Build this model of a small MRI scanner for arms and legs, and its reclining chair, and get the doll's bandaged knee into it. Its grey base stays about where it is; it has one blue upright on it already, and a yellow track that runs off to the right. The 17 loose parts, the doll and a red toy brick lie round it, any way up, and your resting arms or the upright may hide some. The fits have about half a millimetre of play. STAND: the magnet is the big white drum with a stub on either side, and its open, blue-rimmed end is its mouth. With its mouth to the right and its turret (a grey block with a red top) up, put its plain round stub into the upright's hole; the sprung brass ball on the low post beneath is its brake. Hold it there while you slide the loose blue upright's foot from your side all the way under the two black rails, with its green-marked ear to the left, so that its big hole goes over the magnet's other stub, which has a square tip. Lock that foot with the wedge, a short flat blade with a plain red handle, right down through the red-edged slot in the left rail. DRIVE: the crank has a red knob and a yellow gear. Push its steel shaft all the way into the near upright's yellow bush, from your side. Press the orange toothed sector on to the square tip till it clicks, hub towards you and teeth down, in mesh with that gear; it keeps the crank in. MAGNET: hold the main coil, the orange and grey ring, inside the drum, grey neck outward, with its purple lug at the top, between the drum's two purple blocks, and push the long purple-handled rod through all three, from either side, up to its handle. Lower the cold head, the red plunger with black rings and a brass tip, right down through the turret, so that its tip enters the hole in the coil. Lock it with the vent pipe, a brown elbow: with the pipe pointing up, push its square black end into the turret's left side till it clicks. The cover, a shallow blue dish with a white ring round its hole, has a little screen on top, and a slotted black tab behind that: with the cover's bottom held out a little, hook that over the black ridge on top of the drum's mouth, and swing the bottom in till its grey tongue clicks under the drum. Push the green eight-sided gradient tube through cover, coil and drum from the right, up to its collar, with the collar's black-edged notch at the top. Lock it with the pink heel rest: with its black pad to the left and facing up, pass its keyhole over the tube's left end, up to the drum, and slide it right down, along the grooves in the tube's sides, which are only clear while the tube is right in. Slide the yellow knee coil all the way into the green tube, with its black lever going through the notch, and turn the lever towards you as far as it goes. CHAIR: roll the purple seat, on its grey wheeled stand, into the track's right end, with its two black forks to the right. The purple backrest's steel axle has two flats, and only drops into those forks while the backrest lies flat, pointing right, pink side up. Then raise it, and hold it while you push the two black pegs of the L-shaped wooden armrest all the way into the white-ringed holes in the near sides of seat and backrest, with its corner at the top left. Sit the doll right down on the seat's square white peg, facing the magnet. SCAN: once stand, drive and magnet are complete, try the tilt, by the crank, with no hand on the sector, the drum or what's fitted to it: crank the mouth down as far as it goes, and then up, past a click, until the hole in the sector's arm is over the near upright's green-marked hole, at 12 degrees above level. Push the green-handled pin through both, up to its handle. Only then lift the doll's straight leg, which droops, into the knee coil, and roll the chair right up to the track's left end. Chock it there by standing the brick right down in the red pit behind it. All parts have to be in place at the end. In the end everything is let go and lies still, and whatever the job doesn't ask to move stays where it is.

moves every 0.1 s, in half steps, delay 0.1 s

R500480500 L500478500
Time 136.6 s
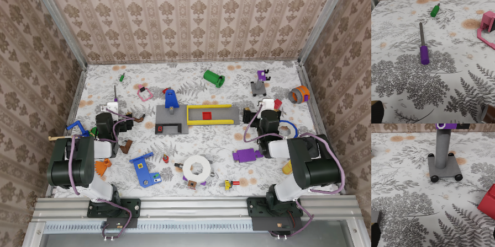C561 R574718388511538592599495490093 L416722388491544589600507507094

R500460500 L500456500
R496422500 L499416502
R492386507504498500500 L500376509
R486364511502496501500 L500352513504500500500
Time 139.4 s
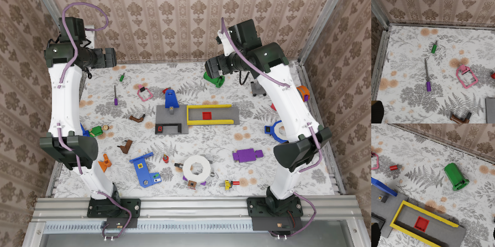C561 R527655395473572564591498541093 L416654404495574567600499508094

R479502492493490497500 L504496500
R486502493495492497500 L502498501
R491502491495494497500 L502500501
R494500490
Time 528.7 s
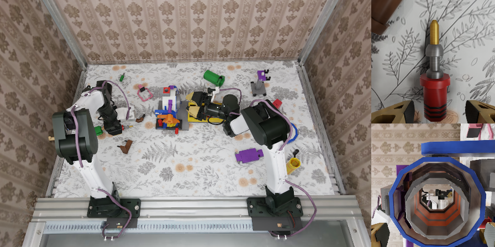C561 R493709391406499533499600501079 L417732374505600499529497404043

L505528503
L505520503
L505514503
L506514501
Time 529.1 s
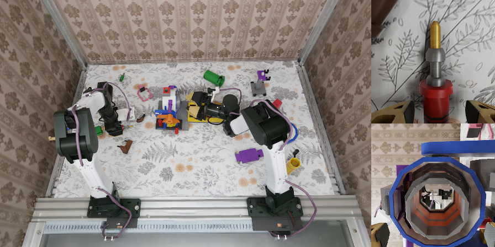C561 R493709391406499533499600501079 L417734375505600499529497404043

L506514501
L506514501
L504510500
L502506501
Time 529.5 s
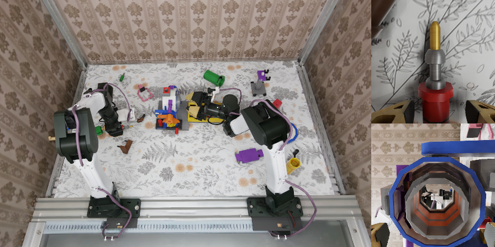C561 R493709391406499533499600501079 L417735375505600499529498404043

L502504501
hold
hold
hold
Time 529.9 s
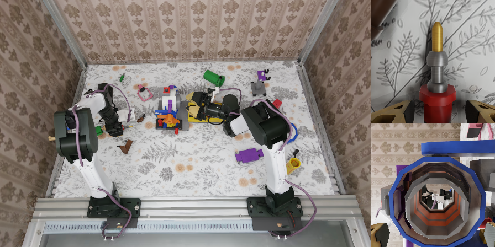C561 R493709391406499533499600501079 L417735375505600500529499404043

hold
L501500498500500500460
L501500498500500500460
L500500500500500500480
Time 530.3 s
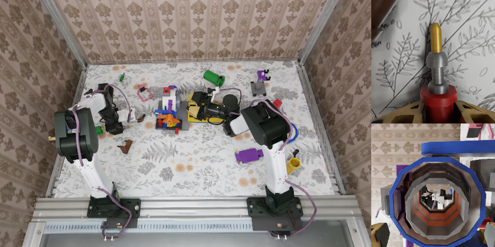C561 R493709391406499533499600501079 L417735375505600500529499404020

L500500500500500500482
L501500498500500500482
L501500498500500500482
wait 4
R501490483506500492500 L501474498
R504482469511500485500 L501450498
R511468450522502473500 L503446495498492495490
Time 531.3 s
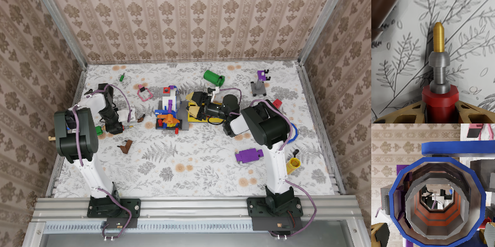C561 R494709391406499533500600501079 L417735375505600500529498404019

R516450434528502465500 L503444493501484489490
R514440434535504459500 L510448494502470481490
R510452436535506455500 L514448493506460474490
R511478443531508448500 L520448492504452469490
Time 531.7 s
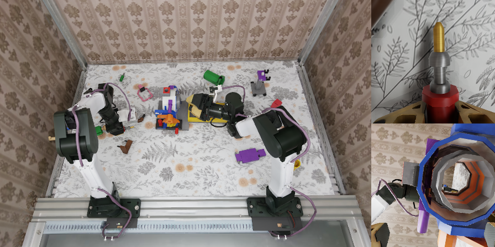C561 R495699382406506534512598517079 L419734373510599497534494406019

R511496450527510444500 L520452485503448466490
R509504458525512443500 L524454487499446464490
R509504462525512443500 L525454490499446464490
R504498473527512442500 L526450501500446462490
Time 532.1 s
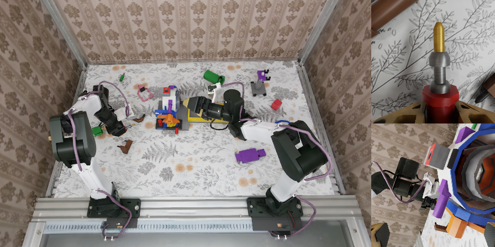C561 R494692375409519538532589533079 L422731370525597500552487416019

R500484482531512444500 L524446505501446461490
R495470491536512446500 L525440516504446460490
R497468492536512446500 L526434524504446460490
R497468496536512446500 L528424540508448460490
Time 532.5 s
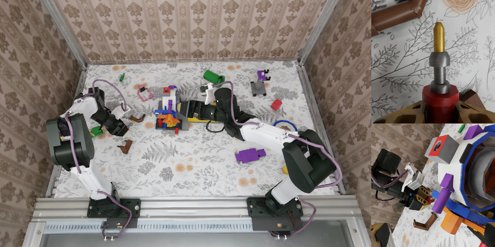C561 R491689373417533544552573544079 L426728369540592504568473432019

R498468499536512446500 L526416552510448460490
R503466499535512450500 L526406567512452461490
R507470499531512453500 L526398581515456463490
R511478501527512457500 L522392588520462467490
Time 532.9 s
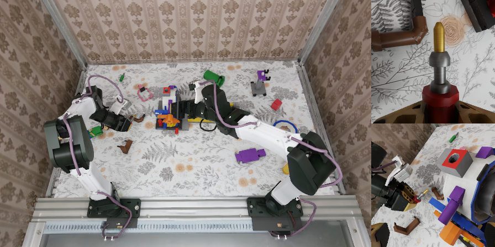C561 R486684373426541553567552554079 L431723373553584512576459450019

R511482501525510461500 L522388593523468471490
R509484500522510462500 L523388591522474473490
R507486499522510462500 L527384592523478475490
R507492499517508468500 L525402578521484479490
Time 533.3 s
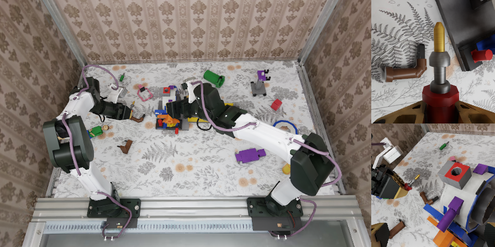C561 R485679373434544560575534557079 L433713383559577524579452461019

R509498500516508466500 L527408573518486480490
R508500502516508466500 L529410574515486478490
R504494500520508463500 L532402582517486479490
R508494497517508468500 L527416573516490481490
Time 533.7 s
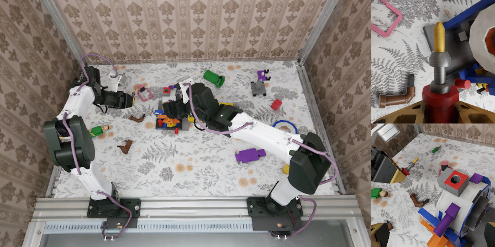C561 R483677373441546566579518559079 L438701393563571532577447464019

R510492498517508468500 L530416567514490480490
R512492499518508467500 L534414567510490478490
R507488499521508466500 L543404573511490477490
R509492495517508468500 L537412562512492479490
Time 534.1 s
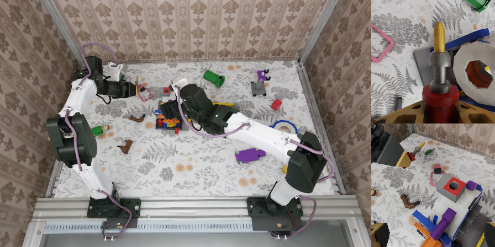C561 R482675373446546570581506558079 L443695400566567535575443467019

R511492496517508468500 L540412555507490477490
R512492497519508465500 L544410552501488474490
R510488498522508464500 L553402556499488471490
R512492497517508468500 L542418542500492476490
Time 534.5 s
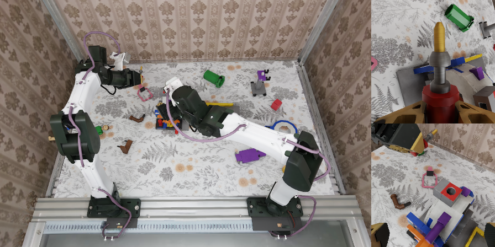C561 R480672372452546575581491557079 L449686407570561538571436472019

R512490497521508466500 L545422530490490471490
R512490497522510462500 L544428523481488469490
R510490498521510466500 L541434522482490472490
R510490498521508466500 L541440511478490472490
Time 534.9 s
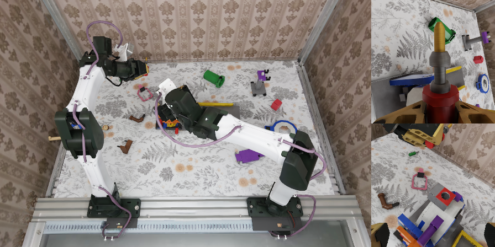C561 R479671372458543580580476555079 L456679411574556537565426481019

R515490501520510467500 L538446505473490472490
R515490501516508470500 L530450503476492475490
R516492499510508478500 L528454502476494475490
R516496499508506484500 L523458498475494477490
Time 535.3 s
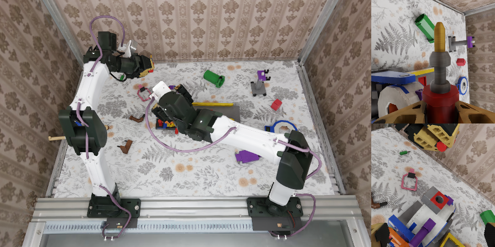C561 R478669372464541584578463551079 L462675411578553533557418495019

R516498499504506486500 L523460498477494478490
R514500498503506488500 L519462498483496481490
R513500495502504490500 L519462498484496483490
R511500496502504492500 L517462497482496482490
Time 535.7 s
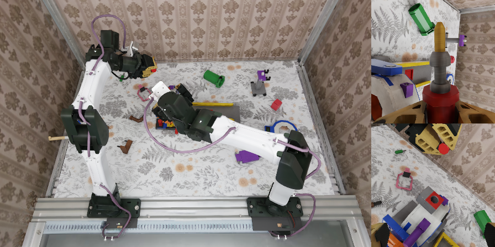C561 R479669372467540585577459549079 L465674410581551529551414509019

R508500497 L518464495480494482490
R507498499 L515466496482496482490
R503496499 L512468499491498487490
L507468503498500490490
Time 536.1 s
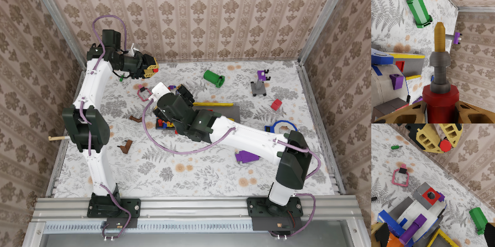C561 R480669372469541586576456548079 L467673409583550526545413521019

R500496500 L505468504503500493490
L504468506505500494490
L504468506507502494490
L504472506507502494490
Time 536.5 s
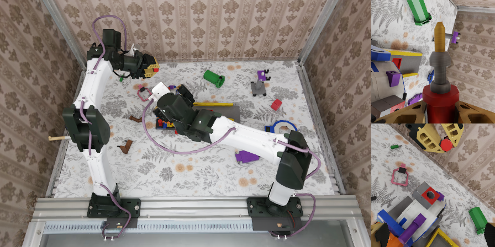C561 R480669372470541586576456548079 L467672409584549525543413524019

L503484504506502496490
L502496501
hold
hold
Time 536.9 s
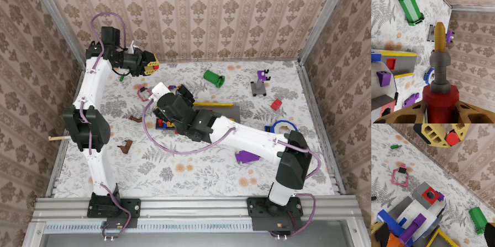C561 R480669372470541586576456548079 L468669409585546525542412522019

hold
hold
hold
hold
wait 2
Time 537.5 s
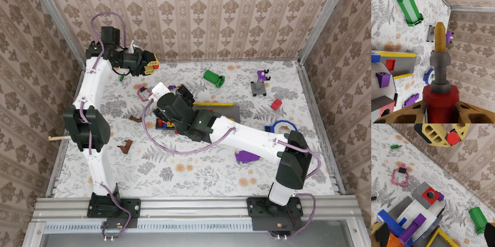C561 R480669372470541586576456548079 L468669410585546526542411521019

L505502494483496494490
L511500485468494489490
L517498479455492483490
L519500474445492481490
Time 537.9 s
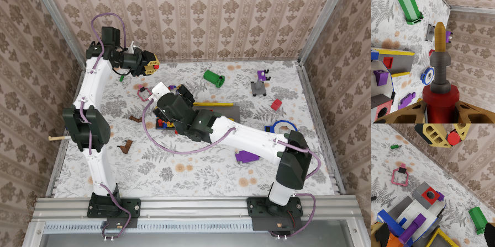C561 R480669372470541586576456548079 L468669409586545525539412527019

L520500472441492481490
L518498471438492482490
L516494470437490483490
L514492467435490483490
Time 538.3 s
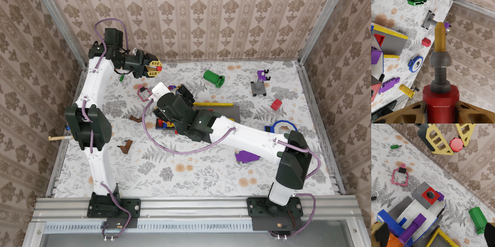C561 R480669372470541586576456548079 L471670407589542518529418550019

L513492464435490483490
L512492466435492483490
L511494468434492484490
L511496468434492484490
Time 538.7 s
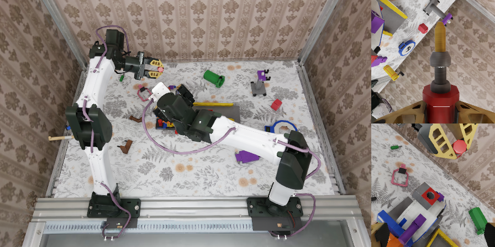C561 R480669372470541586576456548079 L472669403591539512520433571019

L510494469436492485490
L508492469438494486490
L507494470442494488490
L507496472443494489490
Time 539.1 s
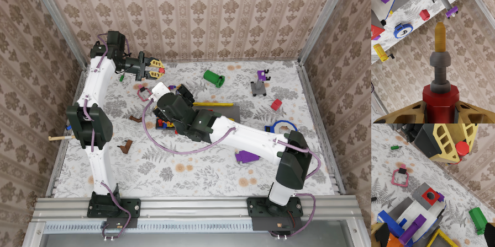C561 R480669372469541586576456548079 L473669400593535506513451586019

L506492474449496491490
L506494474451496492490
L505496476453496491490
L506494478455496492490
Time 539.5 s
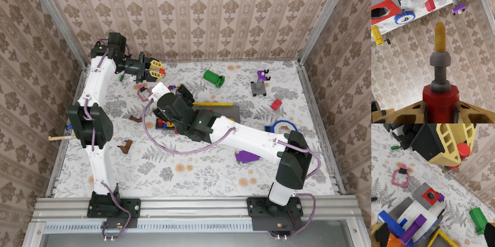C561 R480669372469541586576456548079 L474668398595532503508469595019

L506494478459498494490
L504496478459498494490
L500498480461498495490
L497494483463496494490
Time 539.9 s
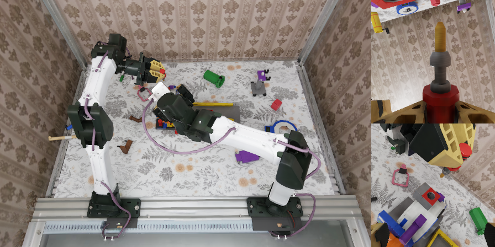C561 R480669372469541586576456548079 L474668397596530501506479598019

L498494486467496495490
L498492486468496494490
L501496483469498494490
L504498482471500495490
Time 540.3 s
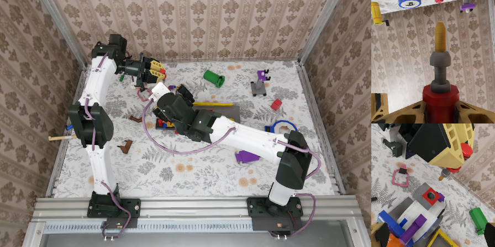C561 R480669372469541586576456548079 L475667397596527500504489599019

L504508482475500497490
L506516483477500498490
L506518483479500497490
L508510484486500498490
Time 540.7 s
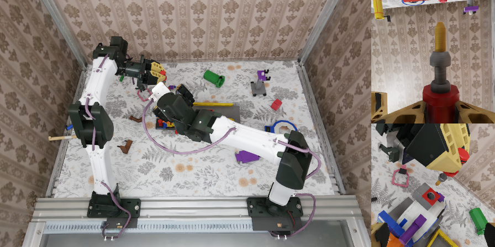C561 R480669372469541586576456548079 L475670396596527498503496600019

L507498486493500497490
L505490485
L506486483
L503482484
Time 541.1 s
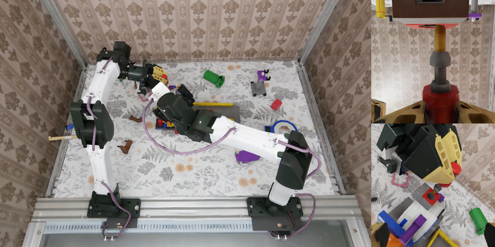C561 R480669372469540586576456548079 L476675396597525496503503600019

L501476485
L501470485
L499468484
L499468484
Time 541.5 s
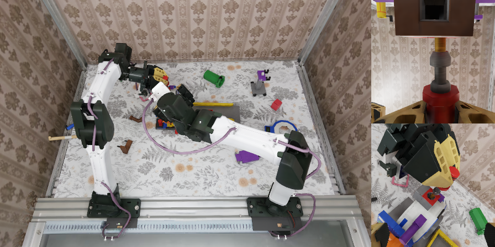C561 R480669372469540586576456548079 L477676396597525496503503600019

L499468484
L498472486
L499480488
L499494493
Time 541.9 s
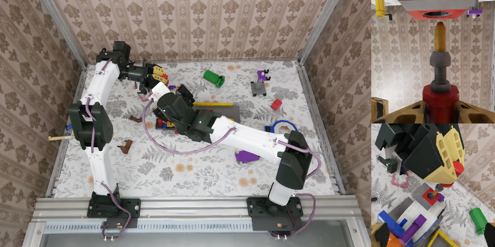C561 R480669372469540586576456548079 L476672394597525497503499600019

L501504498
L501506498
L501506498
L501506498
L500506500
L498506499
L498504499
L500504500
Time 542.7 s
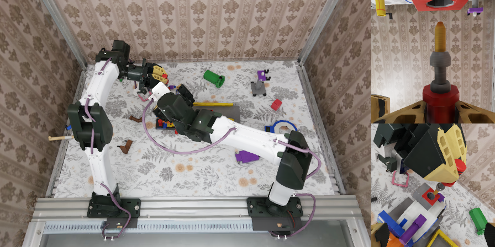C561 R480669372469540586576456548079 L476672394597525497503499600019

L499504502
L499504502
L499504502
L498504504
L496504505
L495504506
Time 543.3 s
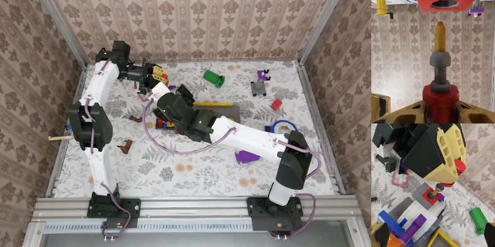C561 R480669372469541586576456548079 L476672393597525497503501600019

L495504506500502500490
L496512509
L494522513
L494534513
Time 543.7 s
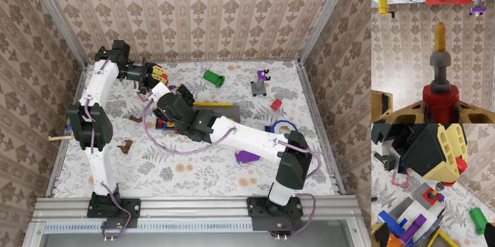C561 R480669372469541586576456548079 L476671393597525496504500600019

L496540514
L497544512
L496540514
L497534516
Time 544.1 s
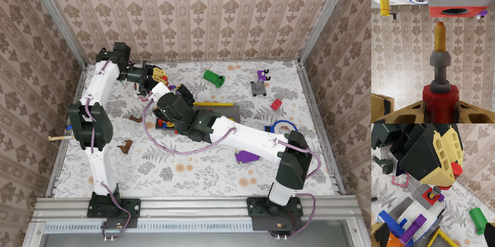C561 R480669372469541586576456548079 L476673392597526495504503600019

L496532518
L497534516
L497534516
L497534516
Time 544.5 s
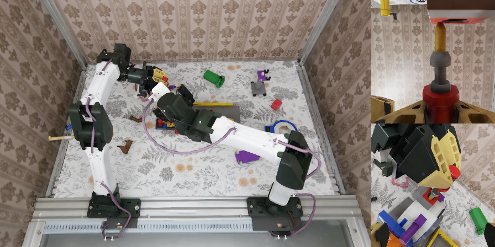C561 R480669372469541586576456548079 L476674392597524495505502600019

L495534515
L494534517
L492534516
L495534515
L495534515
L496534514
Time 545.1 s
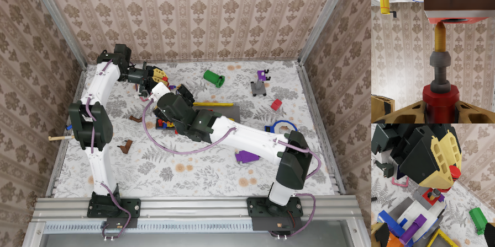C561 R480669372469541586576456548079 L477674392597523495505502600019

L497534512502498505490
L497532512499498506490
L498530510498498508490
L498532510499498511490
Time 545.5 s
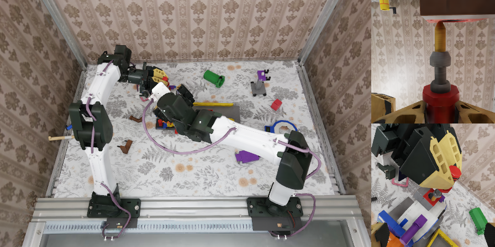C561 R480669372469541586576456548079 L477674392598519494506501600019

L498532510499498511490
L496530509499498511490
L498530510498498510490
L498530510498498510490
L496530509498498510490
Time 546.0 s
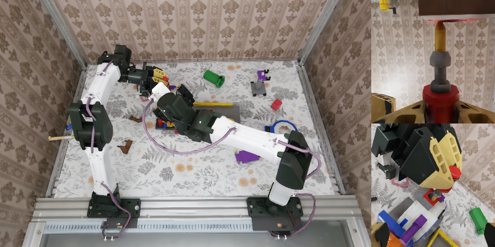C561 R480669372469541586576456548079 L477674392598519494506500600019

L496530509498498510490
L498530510498498510490
L498530510498498510490
L499520506498498508490
L504510502497500505490
L504500500
L503490499499500502490
L502486501
L502480501
L502480501499498506490
L501480503500498509490
L501480503498498510490
L504470495496500505490
L507452490496500498490
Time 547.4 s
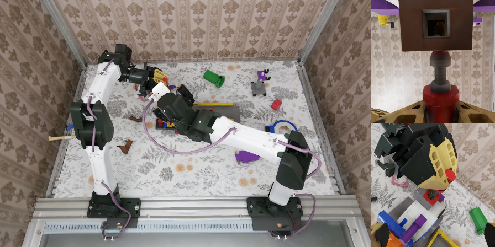C561 R480669372469541586576456548079 L476678395596529496504500600019

L508446488499500497490
L506446487
L506446487499502493490
L506446487500502491490
